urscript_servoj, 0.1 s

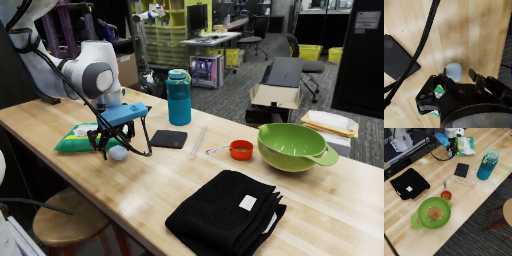R joints 12 7 11 -148 -1 155 -53, 407 178 20, 0 1 -100, -97 23 0, 73. Camera -8 -452 473, 70 54 -46, 60 -80 -3
servoj([0.2099, 0.1197, 0.1868, -2.5908, -0.0241, 2.7117, -0.9264])
rq_move(47)

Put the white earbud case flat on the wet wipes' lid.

servoj([0.2201, 0.1352, 0.1740, -2.5791, -0.0819, 2.7117, -0.8857])
rq_move(87)
